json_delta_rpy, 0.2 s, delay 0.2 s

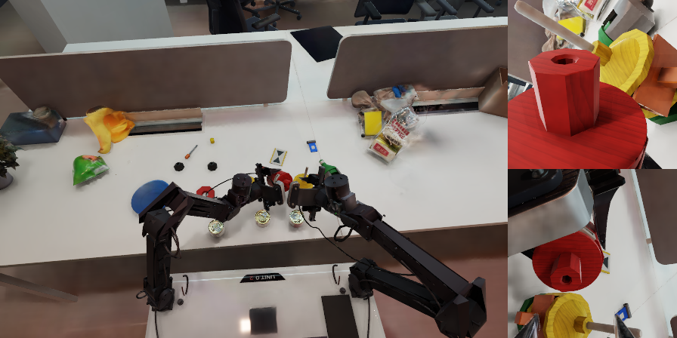R 279 -149 177, 73 43 -53, 66 -20 73, 46. L 350 -89 112, 51 -82 -25, -58 -12 -81, 68. Camera -153 14 913, 57 -2 -82, -6 -100 -2

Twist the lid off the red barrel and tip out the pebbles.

{"right": {"position": {"x": 0.3, "y": -0.6, "z": 0.4}, "rotation": {"roll": 0.0, "pitch": 0.0, "yaw": -0.2}, "grip": 0.52}, "left": {"position": {"x": -0.1, "y": 0.4, "z": -0.4}, "rotation": {"roll": -0.1, "pitch": 0.2, "yaw": 0.0}, "grip": 0.31}}
